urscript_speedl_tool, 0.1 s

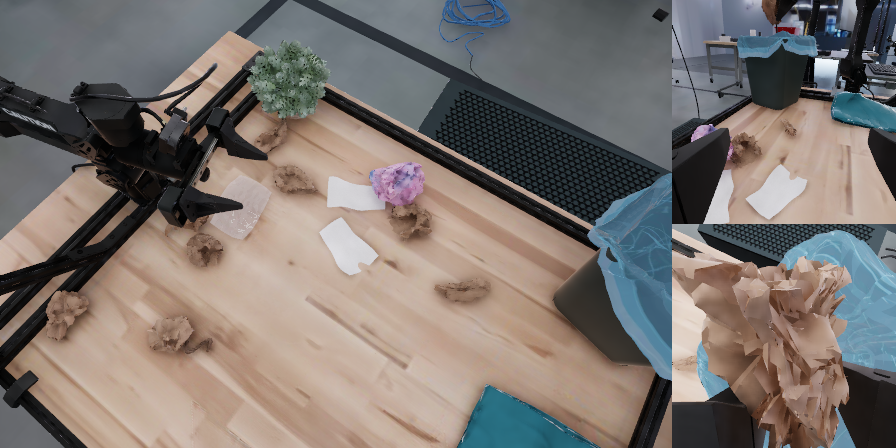R 397 418 175, 8 92 39, 99 -2 -15, 32. L -133 527 306, 95 2 -31, -31 -5 -95, 80. Camera 710, -1 91 41, 100 1 0

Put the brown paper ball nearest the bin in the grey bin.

speedl(in_tool([-0.102, 0.114, 0.271, 0.05, -0.72, 0.04]), a=5) # right
rq_move(172) # right
speedl(in_tool([0.000, 0.000, 0.000, 0.00, 0.00, 0.00]), a=5) # left
rq_move(0) # left
